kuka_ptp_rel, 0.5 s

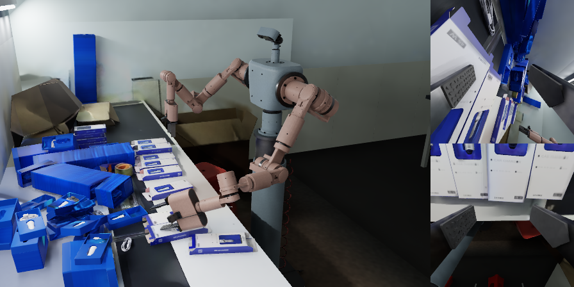R joints -52 65 90 -103 31 138 9, 434 -419 138, 3 0 -100, -1 -100 0, 82. L joints -122 -82 73 -63 -57 65 -20, 692 407 79, 69 -59 -42, 32 -27 91, 82. Camera 944 1739 874, -32 -88 -34, -94 34 0

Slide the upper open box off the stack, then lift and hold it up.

L: PTP_REL {A1 -0.23, A2 -0.05, A3 0.12, A4 0.84, A5 -0.19, A6 -0.46, A7 0.53}
